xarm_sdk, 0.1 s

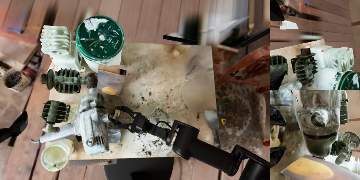R 313 194 25, 36 81 -46, 91 -40 0, 46. L 330 535 255, 65 -14 -74, -21 -98 0, 105. Camera 288 199 859, 17 -12 -98, -1 -99 12
right.set_servo_cartesian([313.2, 194.5, 25.4, 180.0, -62.9, 66.2])
right.set_gripper_position(369)
left.set_servo_cartesian([329.6, 534.9, 254.8, 179.8, -41.8, -12.0])
left.set_gripper_position(850)

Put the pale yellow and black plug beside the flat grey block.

right.set_servo_cartesian([312.2, 196.4, 20.2, 179.9, -62.9, 66.5])
right.set_gripper_position(0)
